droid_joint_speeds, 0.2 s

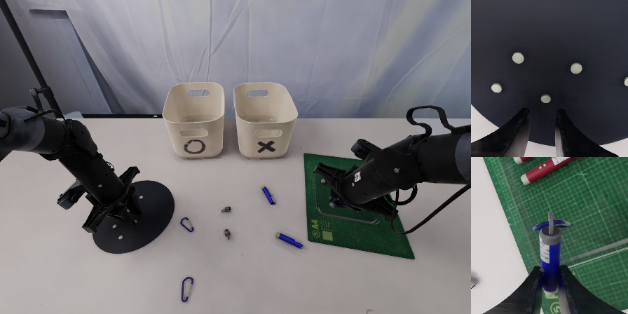R joints 17 89 -38 -10 22 60, 301 -229 80, 40 2 -92, -54 -80 -25, 12. L joints 0 108 -54 -21 49 -63, 290 240 36, -6 -26 -96, 98 -22 -1, 22. Camera -9 1 493, 74 -1 -68, -1 -100 0

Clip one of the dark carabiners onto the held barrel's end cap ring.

[-0.23, 0.22, -0.34, 0.25, 0.40, 0.22, 1.00, 0.00, 0.00, 0.00, 0.00, 0.00, 0.00, 0.79]
